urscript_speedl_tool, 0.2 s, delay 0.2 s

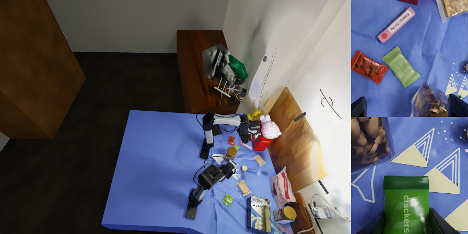R 427 1369 544, 50 72 48, 69 0 -72, 38. L 538 1178 724, 28 96 4, 19 -1 -98, 76. Camera 1382, 0 78 62, 100 0 0

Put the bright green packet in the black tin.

speedl(in_tool([0.104, 0.018, -0.048, 0.00, 0.22, -0.04]), a=5) # right
rq_move(162) # right
speedl(in_tool([-0.020, -0.019, 0.081, 0.12, -0.16, -0.42]), a=5) # left
rq_move(83) # left
